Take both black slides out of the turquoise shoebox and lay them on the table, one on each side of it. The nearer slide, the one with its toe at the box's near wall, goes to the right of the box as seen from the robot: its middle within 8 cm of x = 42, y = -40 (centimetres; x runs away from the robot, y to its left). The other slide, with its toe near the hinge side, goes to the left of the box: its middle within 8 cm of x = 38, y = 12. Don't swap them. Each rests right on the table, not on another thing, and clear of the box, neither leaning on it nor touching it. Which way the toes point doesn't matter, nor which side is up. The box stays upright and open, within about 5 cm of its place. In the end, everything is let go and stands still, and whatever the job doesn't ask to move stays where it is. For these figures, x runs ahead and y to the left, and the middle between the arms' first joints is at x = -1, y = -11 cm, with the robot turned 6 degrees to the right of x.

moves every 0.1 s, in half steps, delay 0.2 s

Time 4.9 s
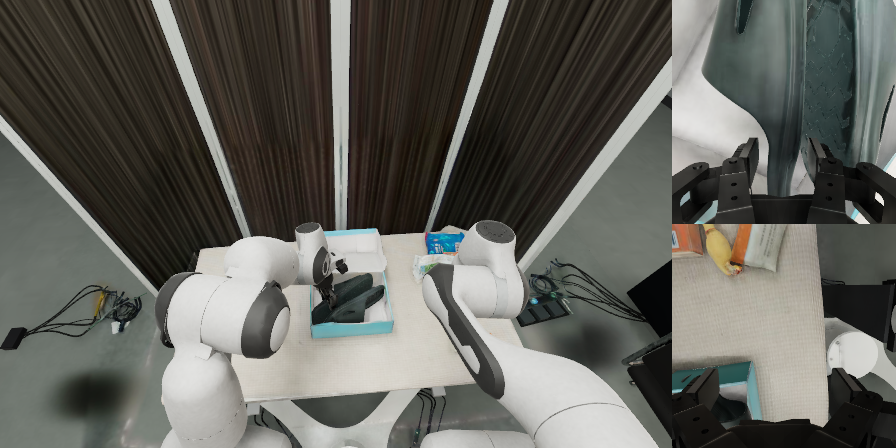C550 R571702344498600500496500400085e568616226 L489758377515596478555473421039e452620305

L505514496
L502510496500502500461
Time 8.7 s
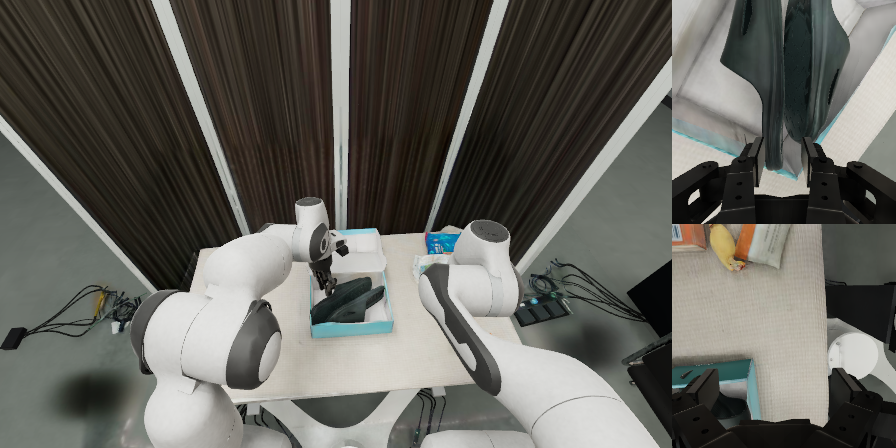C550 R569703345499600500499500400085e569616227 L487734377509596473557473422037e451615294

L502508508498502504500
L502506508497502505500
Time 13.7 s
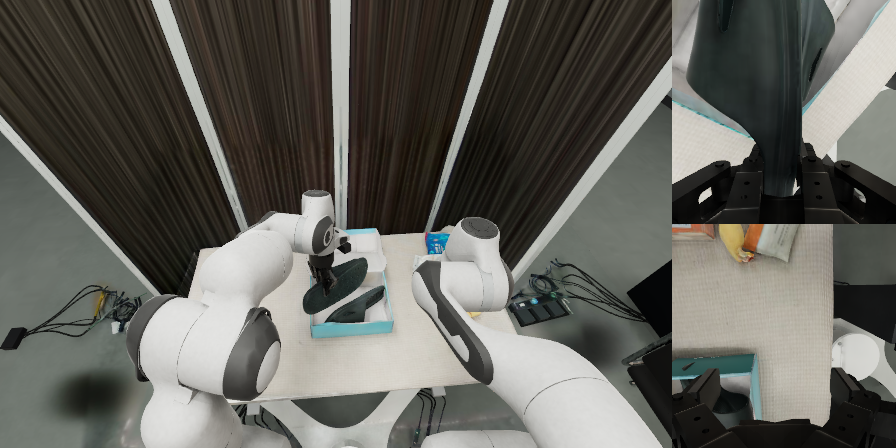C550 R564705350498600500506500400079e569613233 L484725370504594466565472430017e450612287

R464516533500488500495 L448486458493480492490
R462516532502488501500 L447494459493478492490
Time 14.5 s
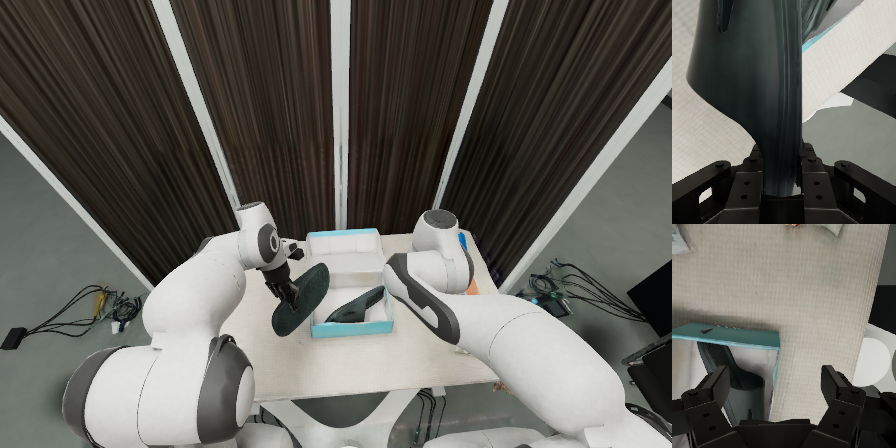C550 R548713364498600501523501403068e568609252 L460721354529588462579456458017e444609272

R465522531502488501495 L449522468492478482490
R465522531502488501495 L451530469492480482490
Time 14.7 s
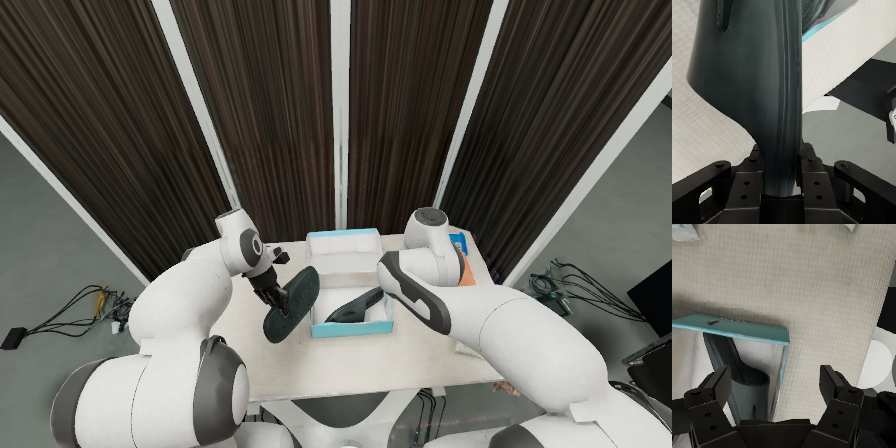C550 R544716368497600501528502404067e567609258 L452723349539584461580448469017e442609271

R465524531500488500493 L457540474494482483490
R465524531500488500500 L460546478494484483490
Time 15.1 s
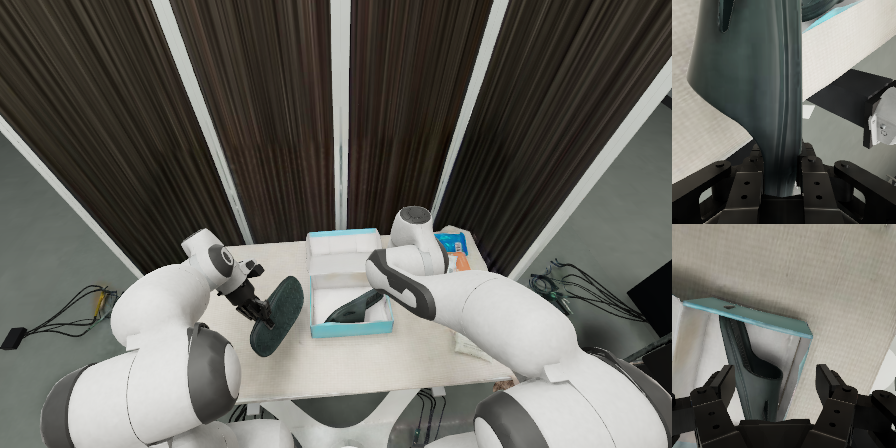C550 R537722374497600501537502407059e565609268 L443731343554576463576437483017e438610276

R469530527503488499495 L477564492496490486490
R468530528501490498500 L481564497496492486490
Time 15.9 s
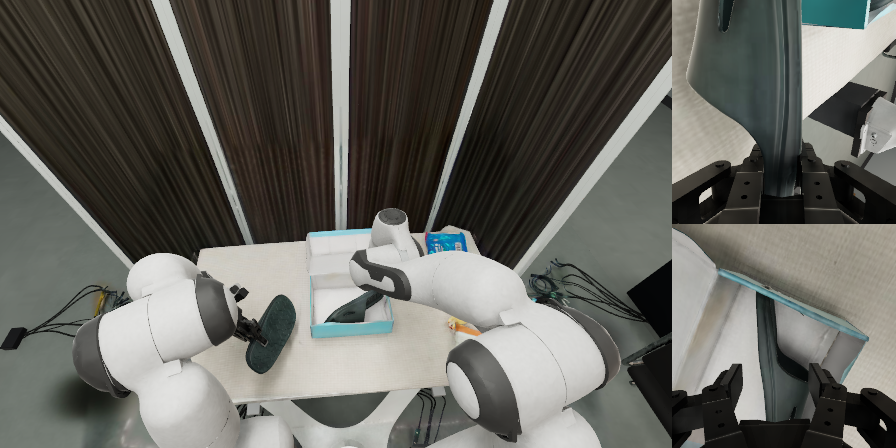C550 R527733383496600502549504413051e562612283 L438753340567565464567426492017e432617298

R491518509 L501520503
R495508504 L500510504
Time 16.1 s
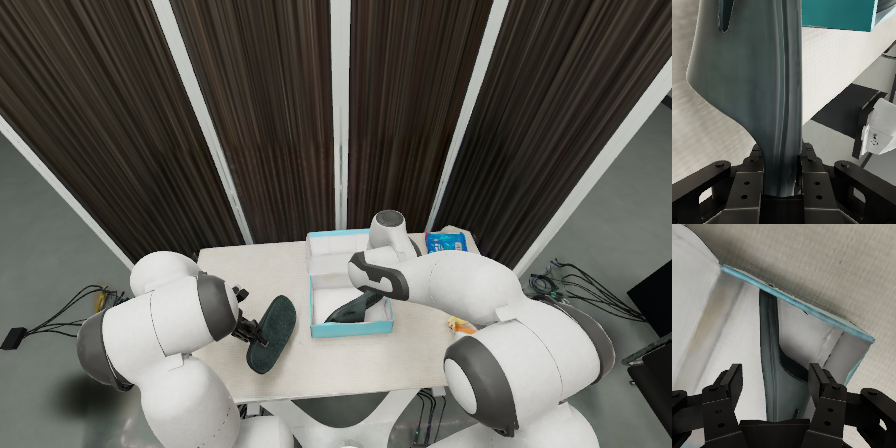C550 R526735383496600502551504414051e561613285 L438755340567564464567426492017e432618300

R497506501500496500500 L500508504
R497508501 L501510503
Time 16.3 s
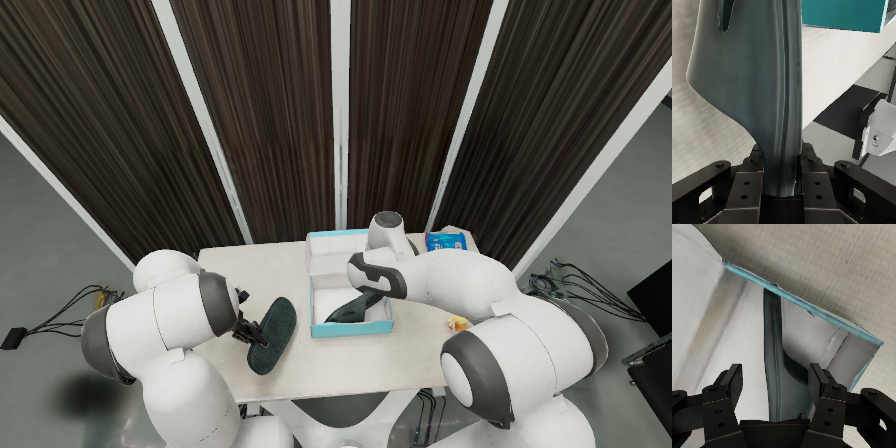C550 R526737384496600502551504414051e561613286 L438756340567564463567426493017e431619301

R497514501500496500500 L501516503
R496514503 L501518503
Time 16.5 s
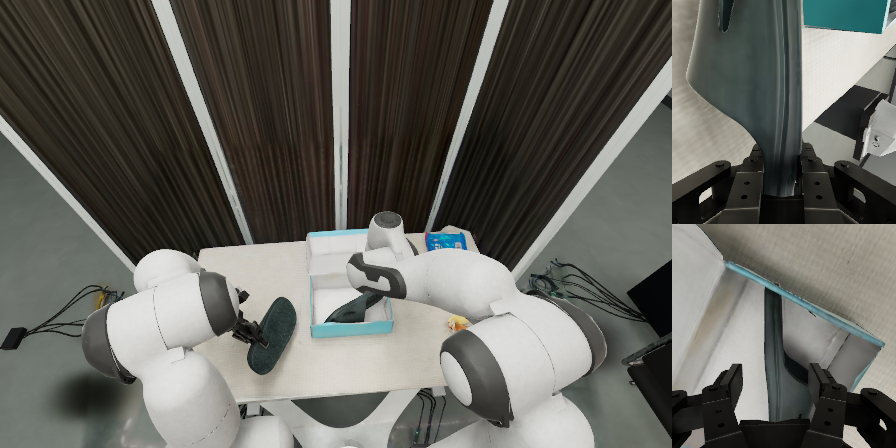C550 R526738384496600502553504415051e561613287 L438757340568564464567426493017e431620302

R496510503 L500514504
L501506503
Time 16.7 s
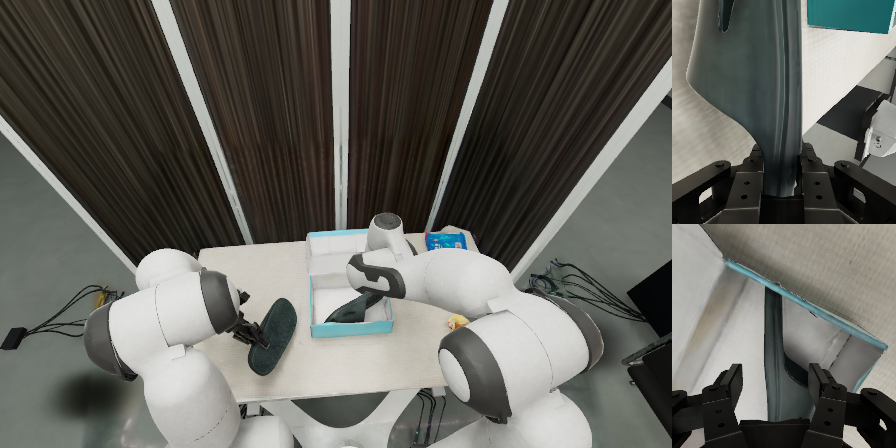C550 R526739384496600502553504415051e561614288 L438759340568564464567426493017e431620303

hold
hold
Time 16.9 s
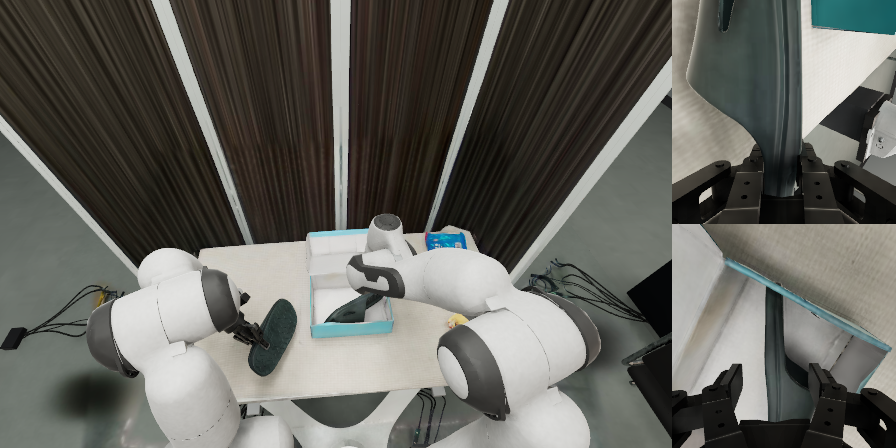C550 R526740384496600502553504415051e561614289 L438759340568564464567426493017e431621304

hold
hold
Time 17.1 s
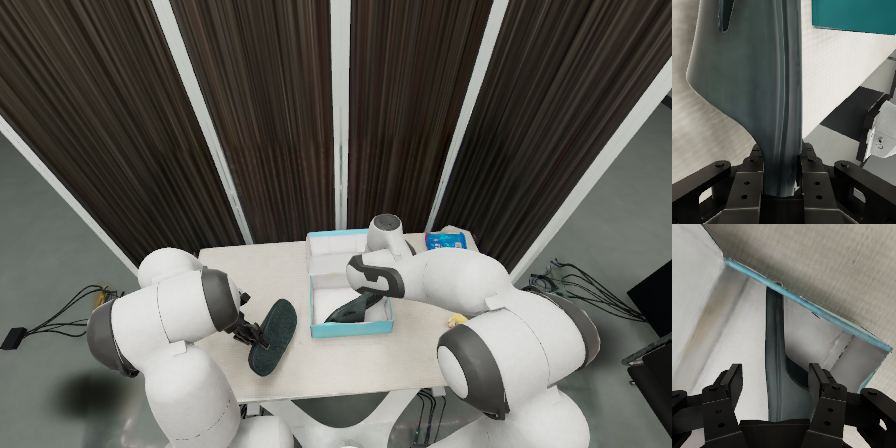C550 R525740384496600502553504416051e561614289 L438759340568564464566426493017e431621304

hold
hold
hold
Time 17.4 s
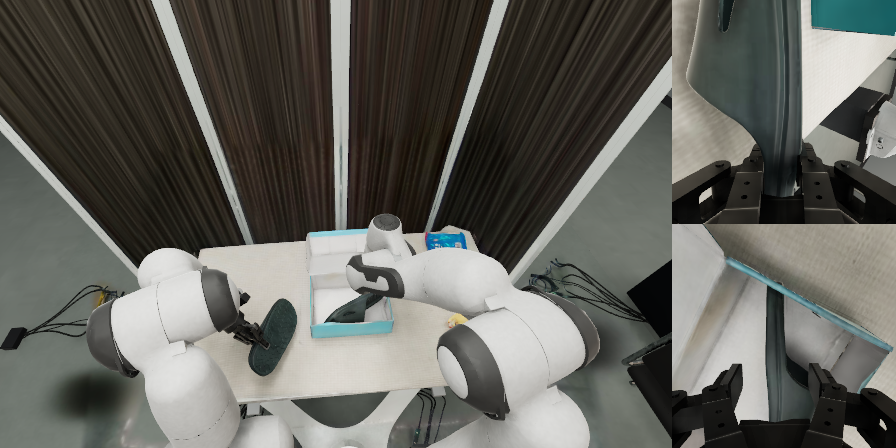C550 R525740384496600502553504416051e561614289 L438759340568564464566426493017e431621304

R498518499502498501500 L499498502501500498540
R498538499 L497498501501500498540
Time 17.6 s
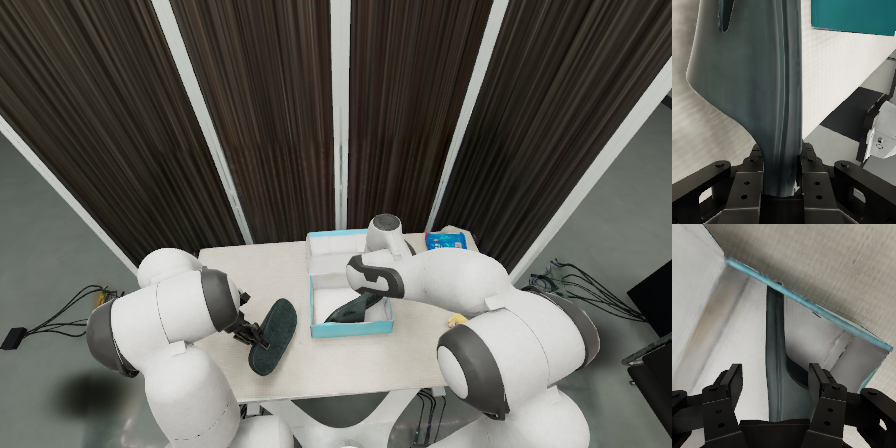C550 R525739384496600502553504416051e561614289 L438759340568564464566426493017e431621304

R498560499504498500500 L496496503500500500540
R496566503506498501500 L495496502500500500540
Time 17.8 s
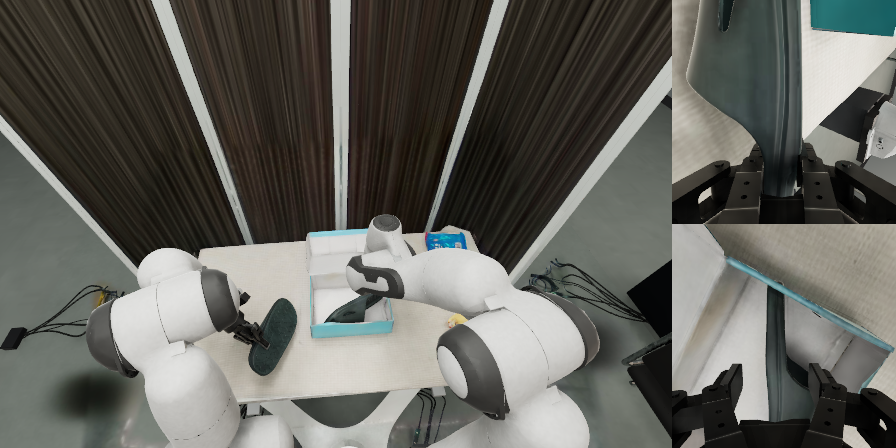C550 R525742384496600503554505416051e560615290 L438759341568564464566425492026e430621304

R496558503 L484484507500500500540
R498554504 L474474511497500501540
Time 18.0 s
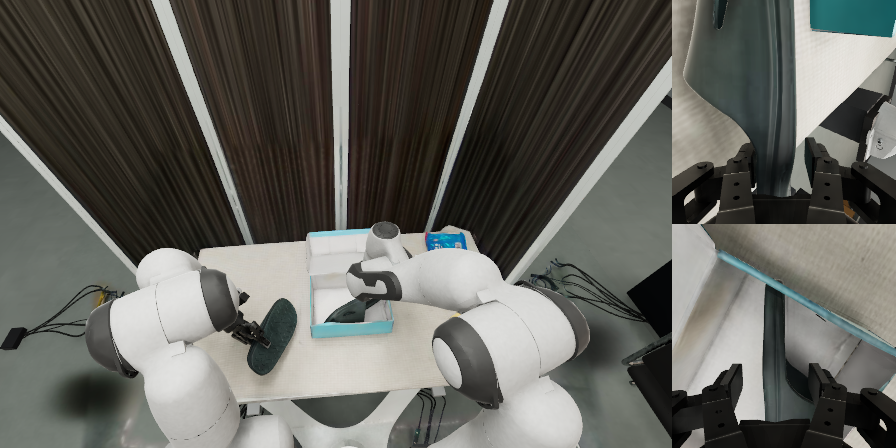C550 R525751384495600505555507417051e559617295 L437759341568564465566425492047e430620303

R499542506 L458458518497502501534
R497536505 L454450521498502499526
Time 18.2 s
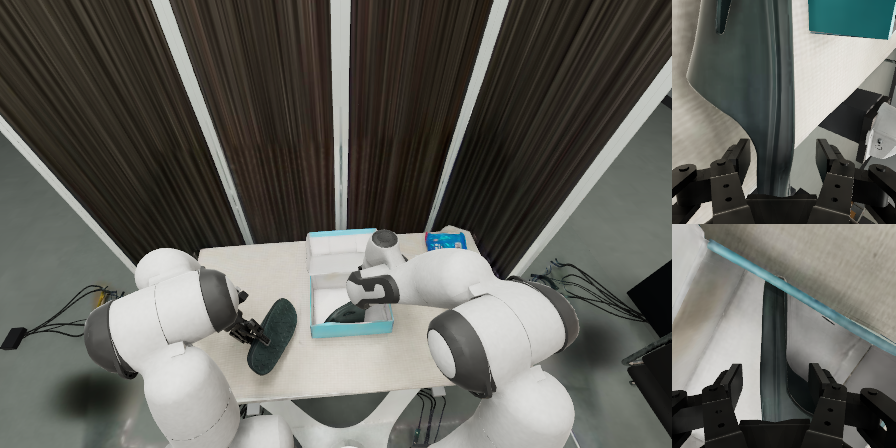C550 R525756384495600505555507417051e559619298 L434755343568564465566425492063e430620302

R498520504 L468466512498500499517
R501512503 L474470506497500501509
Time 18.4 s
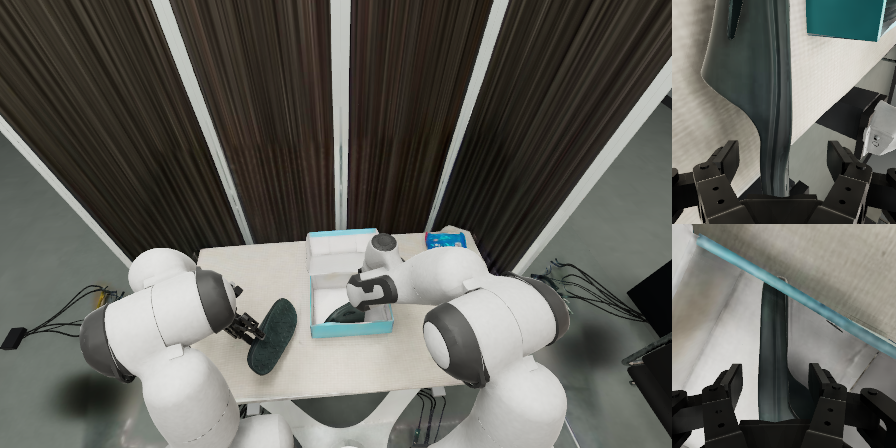C550 R524759384495600505555507417051e558620300 L431751345568564465566425492076e429620301

R501508503 L478472506
R499510502 L474464513
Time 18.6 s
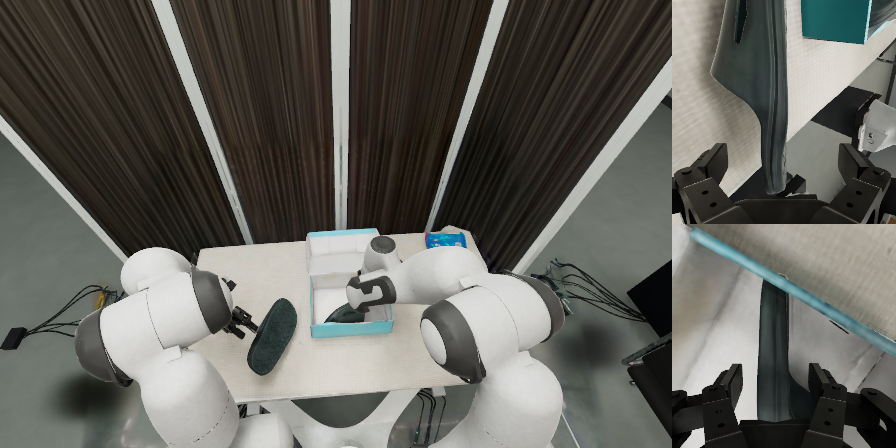C550 R524760385495600506555507417051e558620301 L428748346568564465566425492085e429619300

R499510502 L476468510
R501506503 L488488500
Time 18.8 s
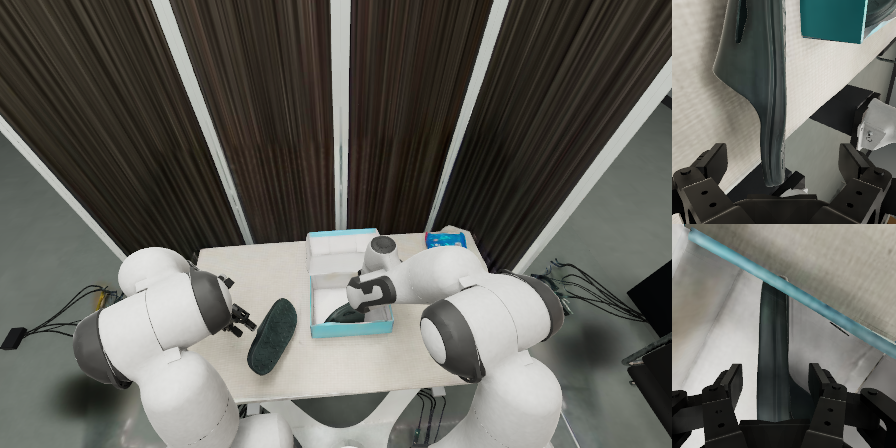C550 R524761385495600506555507417051e558621302 L425744348568564465566425492085e428619299

R501502503500500500460 L491492500
R499502502500500500460 L490488501
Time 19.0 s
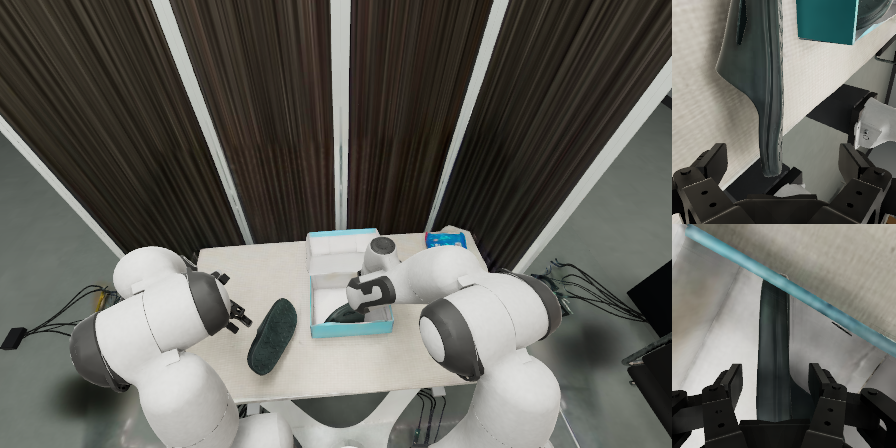C550 R524761385495600506555507417051e558621302 L424743348568564465566425492085e428619299

R500502500500500500460 L487484502
R500504500500500500461 L490486501
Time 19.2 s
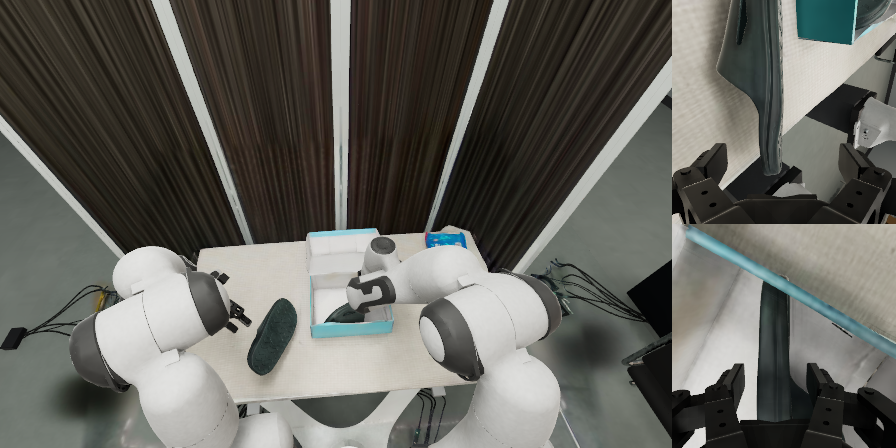C550 R524761385495600506555507417039e558621302 L424742349568564464566425492085e428619299

R502502501500500500471 L493488501
R502502501500500500480 L492488502
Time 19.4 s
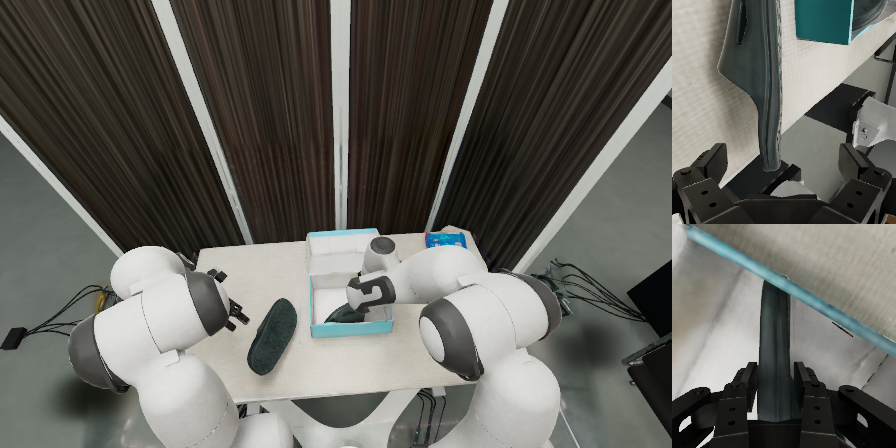C550 R524761385495600506555507417018e558621302 L422740349568564464566425492085e428618299

R502502501500500500483 L490488501
R500502500500500500484 L492492498
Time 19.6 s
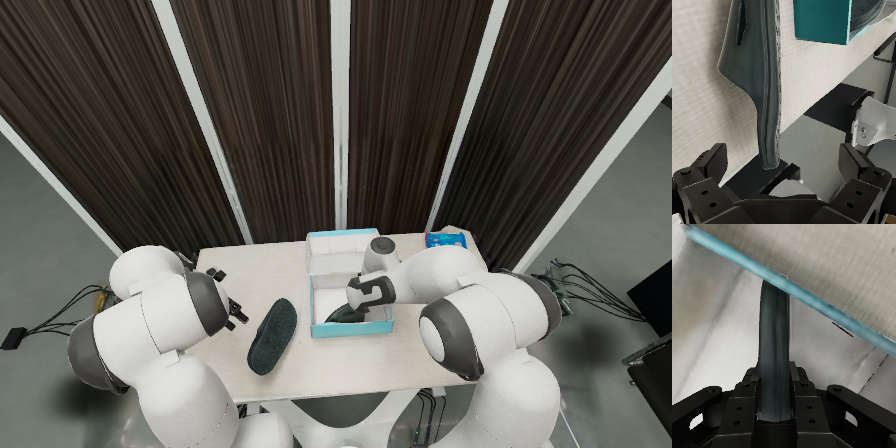C550 R524761385495600506555507417017e558621302 L422739350568564464566425492085e428618298

R500502500500500500484 L497498496
hold
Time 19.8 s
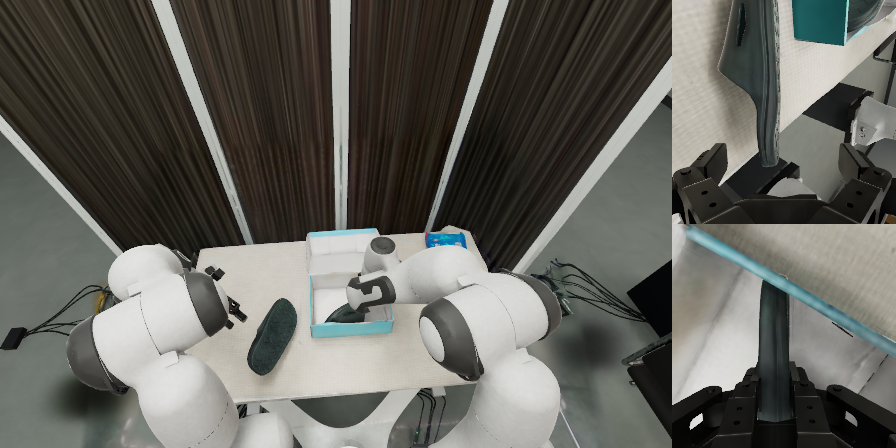C550 R524761385495600506555507417017e558621302 L421738350568564464566425492085e428618298

hold
hold
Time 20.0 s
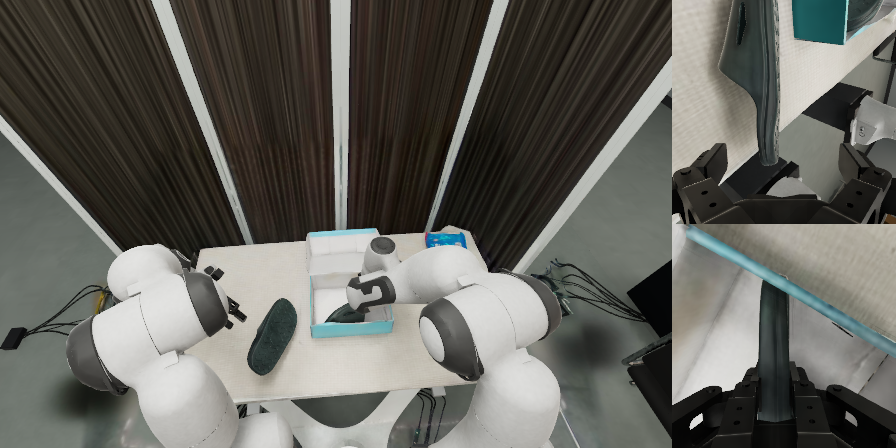C550 R524761385495600506555507417017e558621302 L421738349568564464566425493085e428618298

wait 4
R498492504
R494484506
R491468509
R490454506
R493438501
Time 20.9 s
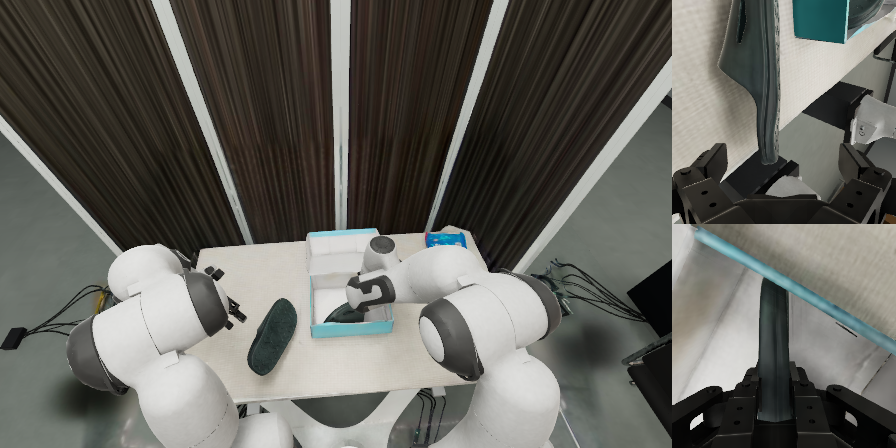C550 R523759386495600506555508417017e558620301 L421738349568564464566425493085e428618298

R497430496
R502416496
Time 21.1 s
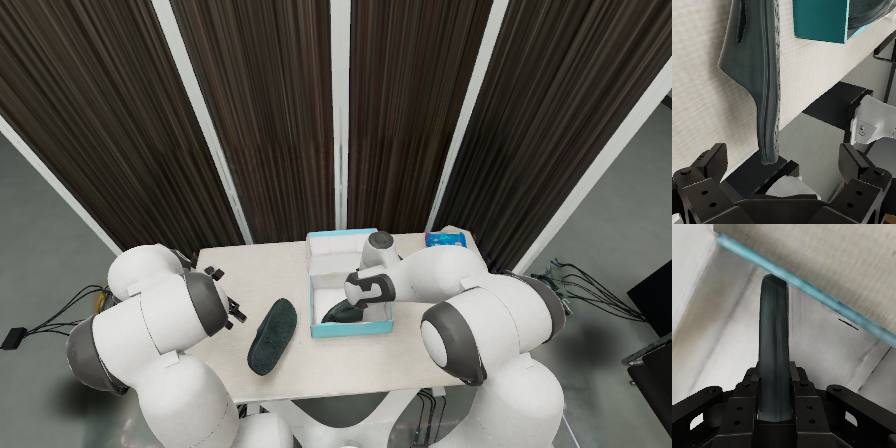C550 R522752387495600506555508417017e558618297 L421738349568564464566425493085e428618298

R506408497497498501490
R522412501499484502490
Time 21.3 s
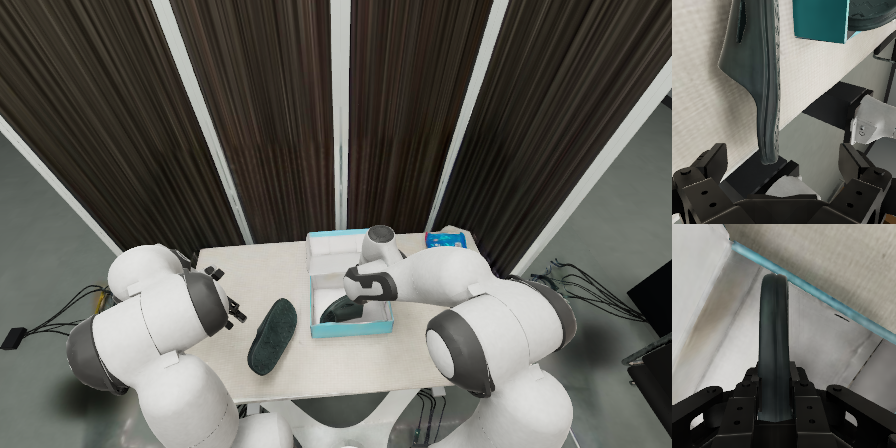C550 R522746387495600506555508417017e559616293 L421738349568564464566425493085e428618298

R538424502499472502490
R546448503503466504490
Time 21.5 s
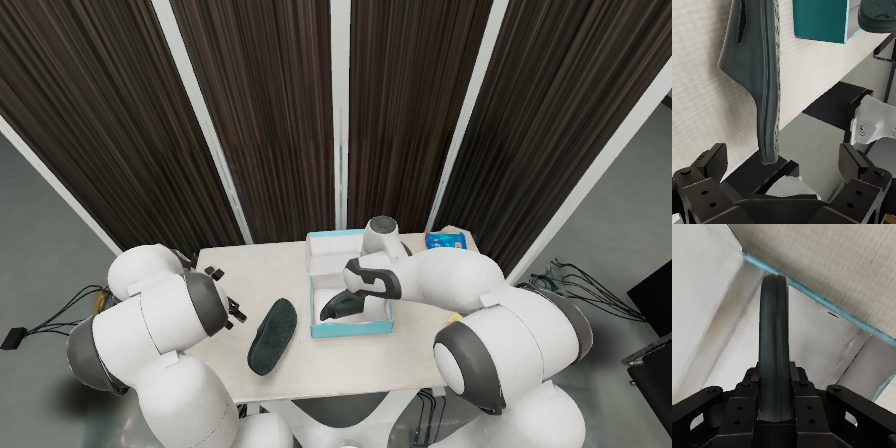C550 R524736387495600506559508420017e561614288 L421738349568564464566425493085e428618298

R546460503504464505490
R543474501506466506490
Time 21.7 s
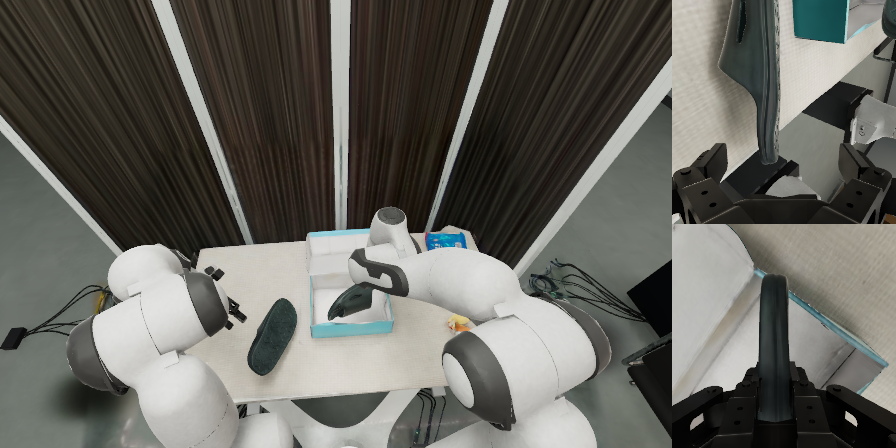C550 R530730388493600507571509430016e563612283 L421738349568564464566425493085e428618298

R544480499506466506490
R542486498510464508490
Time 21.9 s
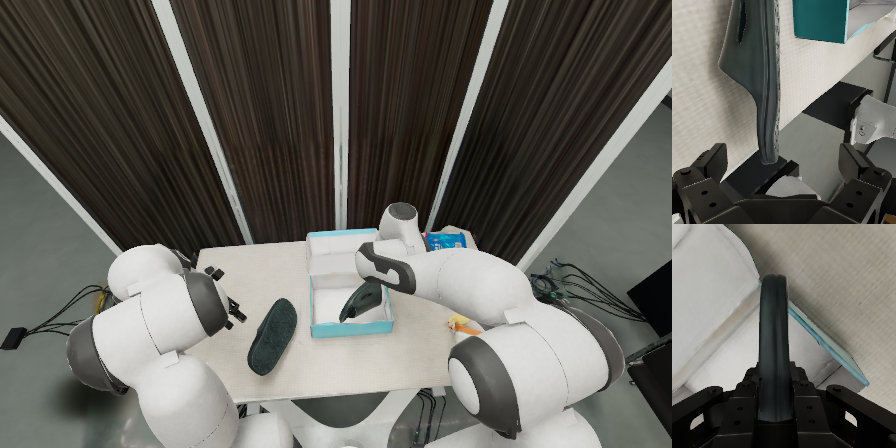C550 R535728388491599508579512440016e564611281 L421738349568564464566425493085e428618298

R543488496509464509490
R545490493510466510490
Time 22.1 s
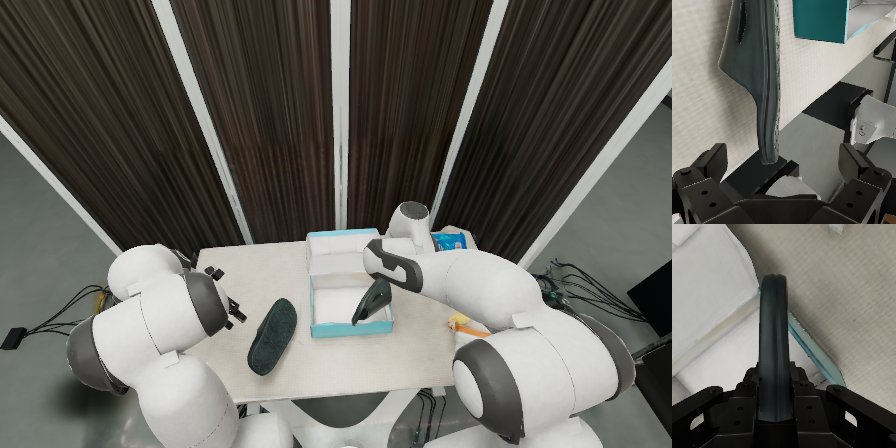C550 R539727389488599510586516452016e565611279 L421738349568564464566425493085e428618298

R544490495509468512490
R540494494508468514490
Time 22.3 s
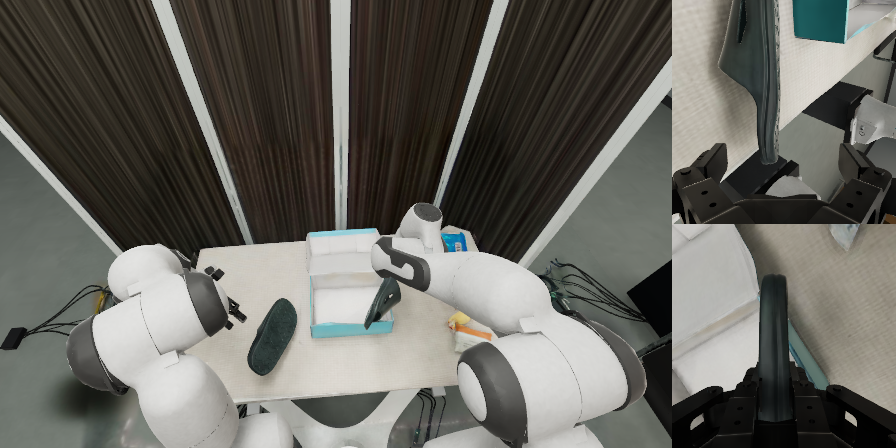C550 R544726388483598511591520463016e566610277 L421738349568564464566425493085e428618298

R539500492508466514490
R538506493507466516490
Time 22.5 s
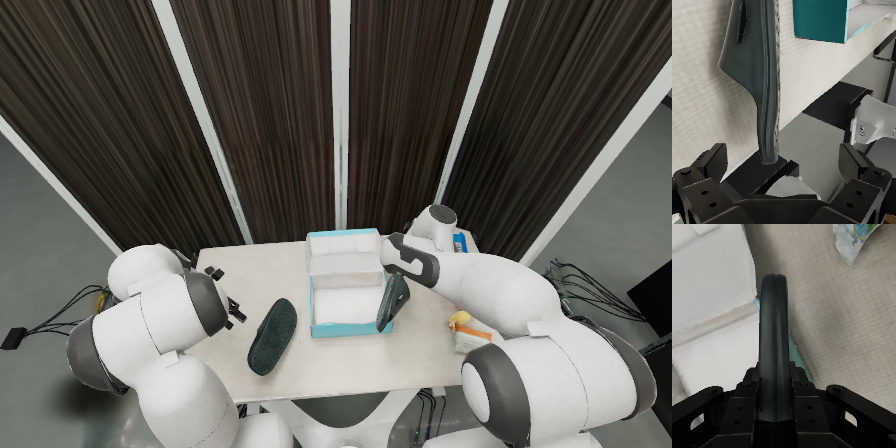C550 R548726388479597512593524472016e567610277 L421738349568564464566425493085e428618298

R536512492508466518490
R535522494507468520490
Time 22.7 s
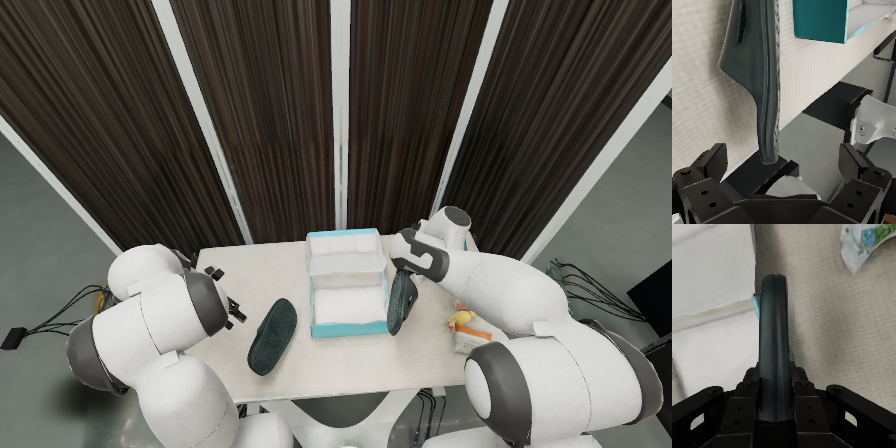C550 R553727387471595512595530488016e568610277 L421738349568564464566425493085e428618298

R536528497507468520490
R533540498507472520490
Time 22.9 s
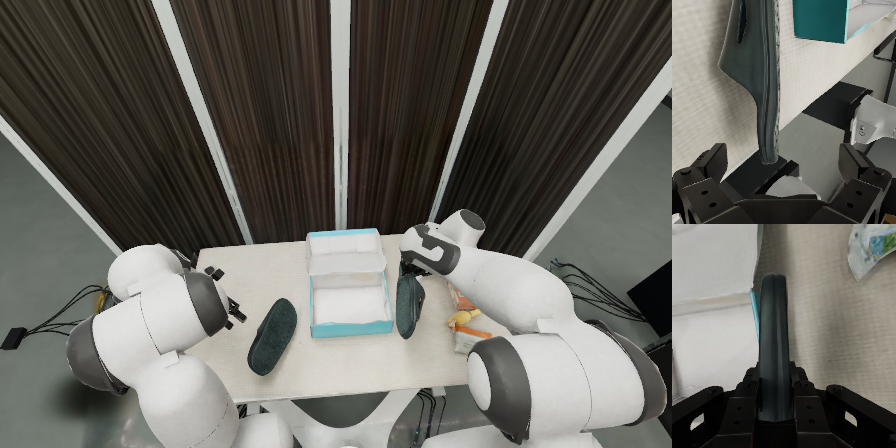C550 R556729387466593511594535497016e569611279 L421738349568564464566425493085e428618298

R529546498506474522490
R518554496505482521490
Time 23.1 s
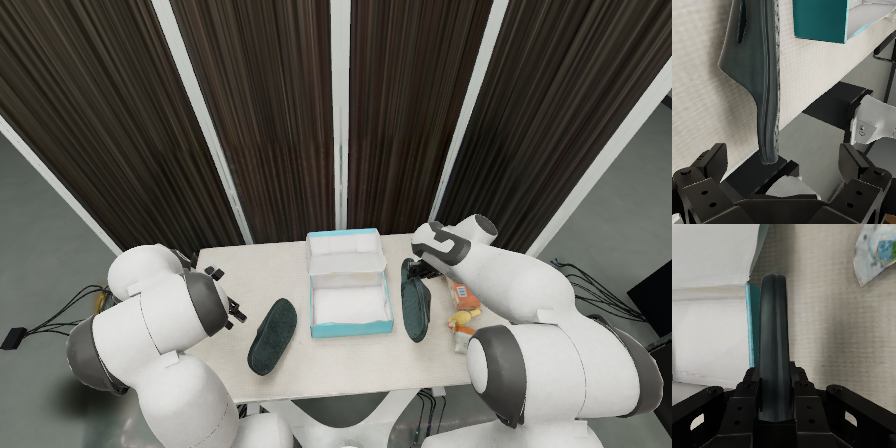C550 R561735386457590508590542510016e571612285 L421738349568564464566425493085e428618298

R509556500505490521490
R500552504505496516490
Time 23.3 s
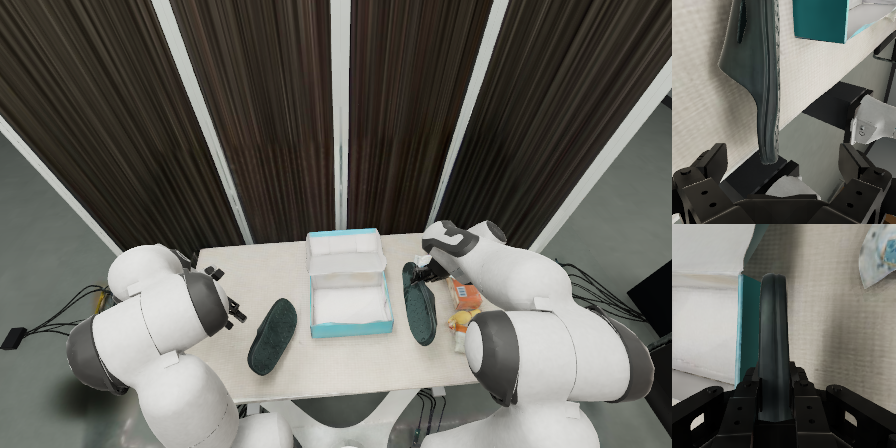C550 R563742385451587507586548516016e572614290 L421738349568564464566425493085e428618298

R498546504504498514490
R498528504503498511490
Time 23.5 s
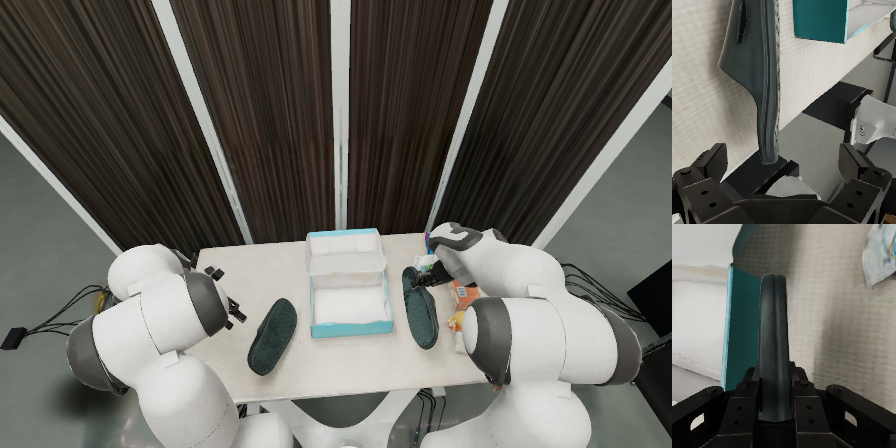C550 R564748385446584507584552517016e573617296 L421738349568564464566425493085e428618298

R495518504502500508490
R496516503502500505490
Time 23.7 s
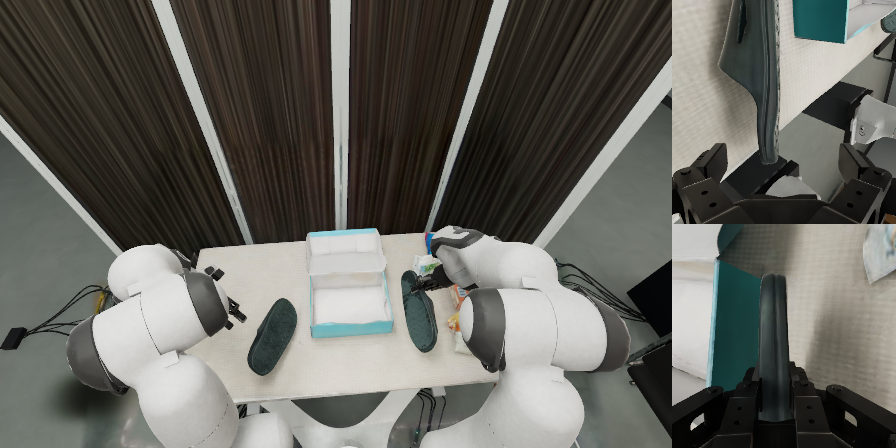C550 R564752385444583507582554518016e574618299 L421738349568564464566425493085e428618298

R495516502
R495514504503500504490
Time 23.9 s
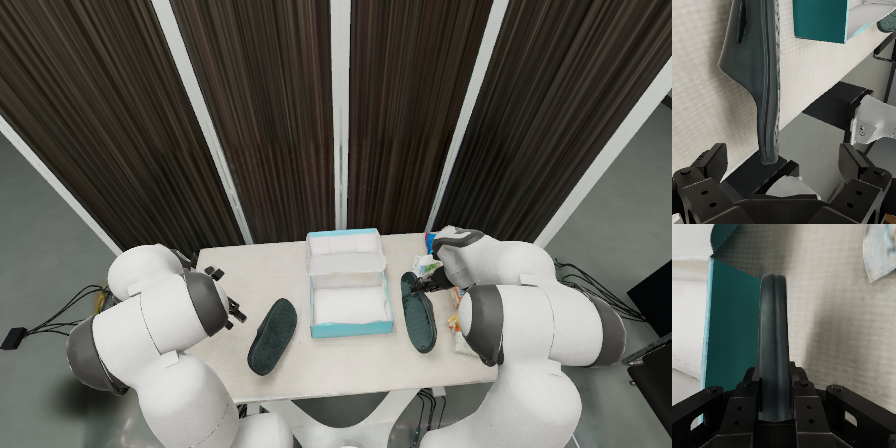C550 R564754385443582507582555518016e574619300 L421738349568564464566425493085e428618298

R497502505
R497502505
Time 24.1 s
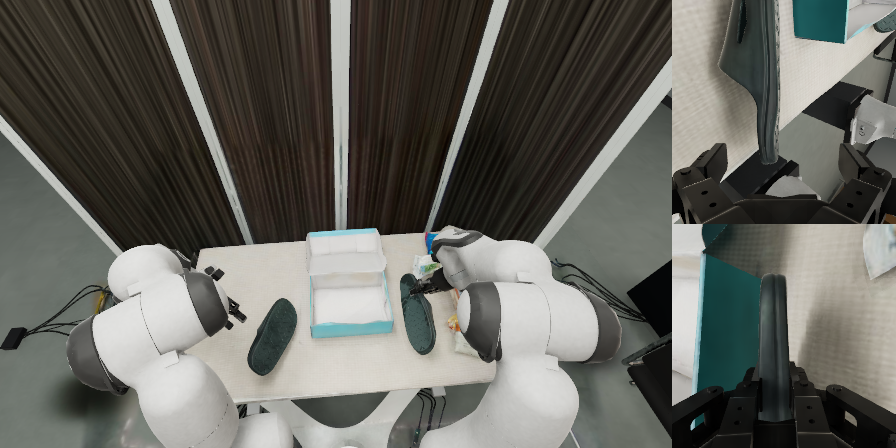C550 R564756385443582507582555518016e574620302 L421738349568564464566425493085e428618298

R496506503
R496510503
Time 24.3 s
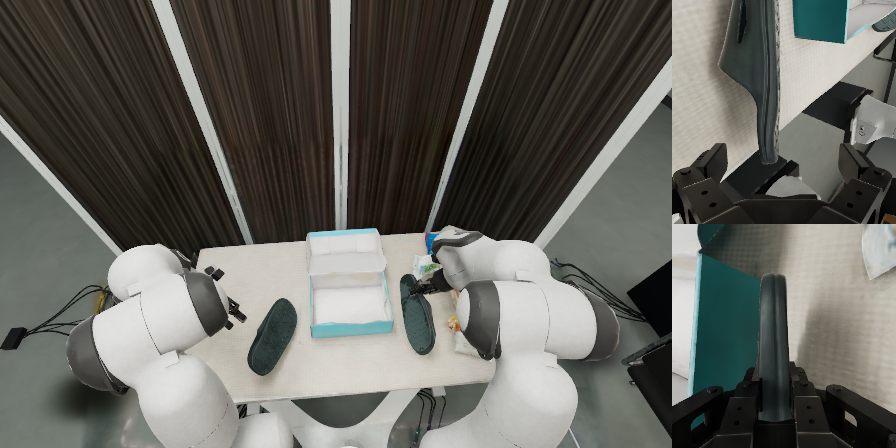C550 R564756385443582507581555518016e574620302 L421738349568564464566425493085e428618298

R496510503
R497504505
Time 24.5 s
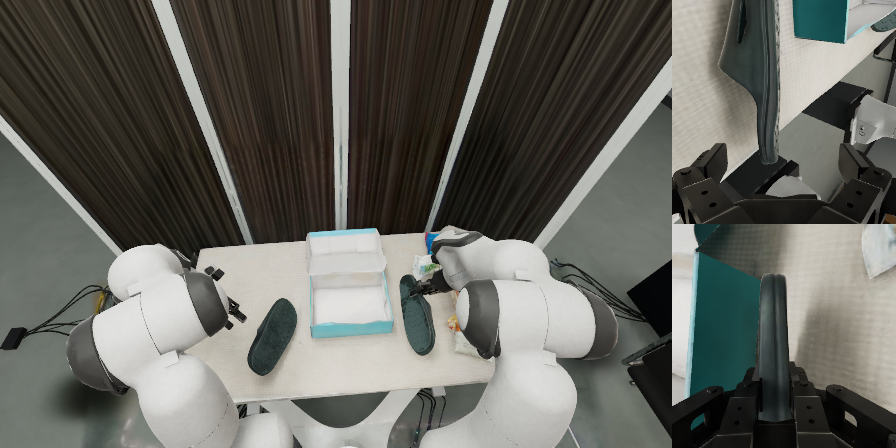C550 R564758385443582507581555518016e574621303 L421738349568564464566425493085e428618298

R496502503
R496500503
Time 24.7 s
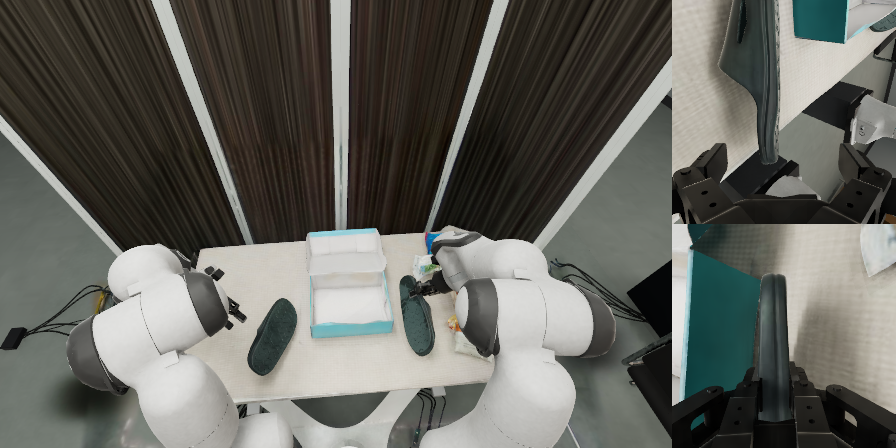C550 R564758385443582507581556518016e574621304 L421738349568564464566425493085e428618298

R496500503
R496500503
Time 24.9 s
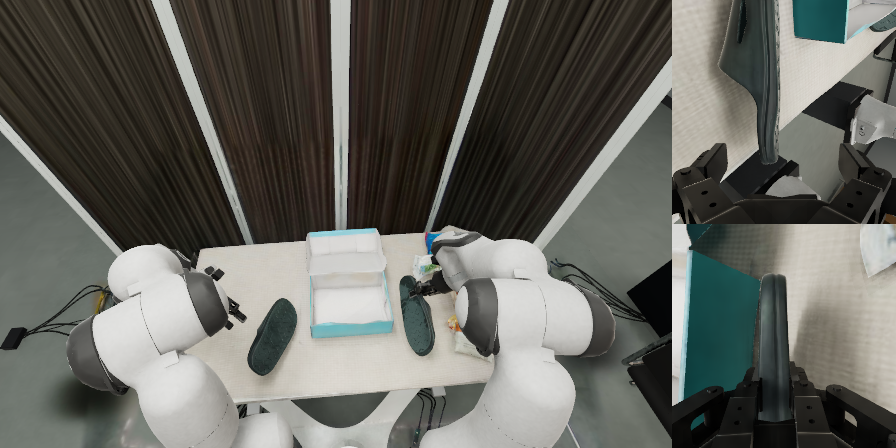C550 R564758385443582508581556518016e574621304 L421738349568564464566425493085e428618298

R496500503
R496500503
R496500503
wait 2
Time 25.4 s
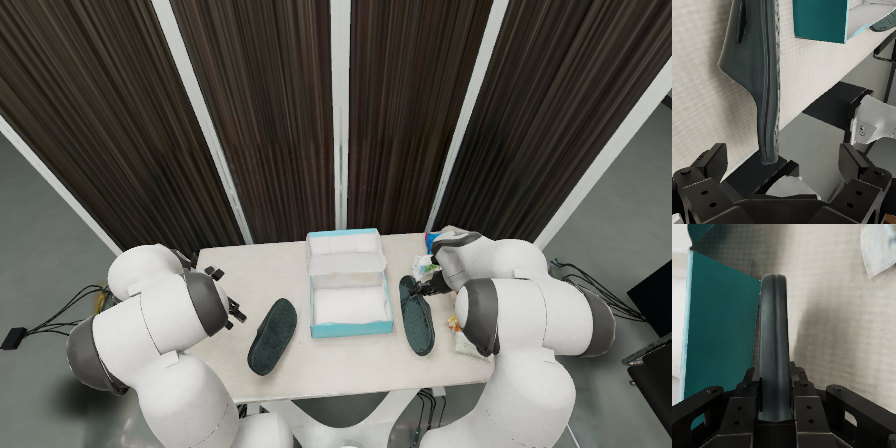C550 R564758385442581508581556518016e574621304 L421738349568564464566425493085e428618298

hold
hold
